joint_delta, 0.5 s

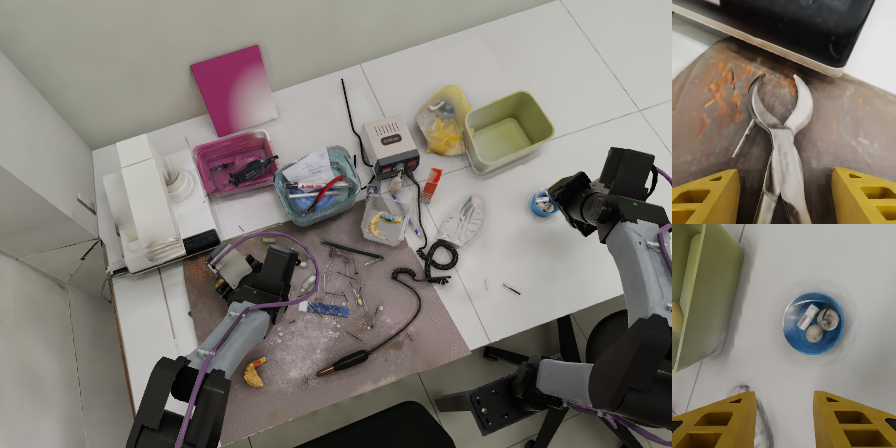R joints -37 82 58 -33 -6 37, 298 -532 137, 50 -24 -83, -85 -35 -40, 24. L joints -39 126 77 -17 -45 -58, 428 124 13, 67 36 -65, 47 -88 0, 43. Camera 90 23 959, 36 -14 -92, -36 -93 0

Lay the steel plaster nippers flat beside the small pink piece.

R500500500500500500499 L499492497502495500457
